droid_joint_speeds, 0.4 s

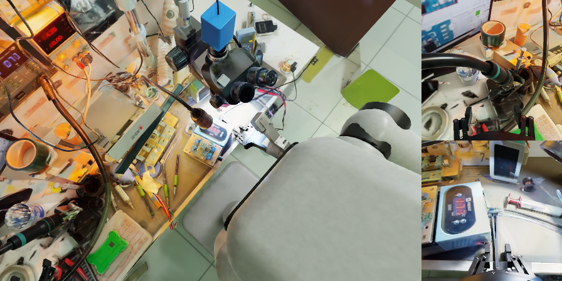R joints -68 14 -9 -134 5 8 -13, 225 -206 17, 83 3 -55, 4 -100 0, 24. L joints 25 42 -57 -118 -14 59 -70, 359 439 209, 74 -30 -60, -36 -93 2, 70. Camera 141 53 824, 17 -20 -96, -76 -65 0

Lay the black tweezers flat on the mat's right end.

[0.02, 0.00, 0.00, 0.03, 0.00, -0.01, 0.00, 0.65, 0.00, 0.00, 0.00, 0.00, 0.00, 0.00, 0.00, 0.00]
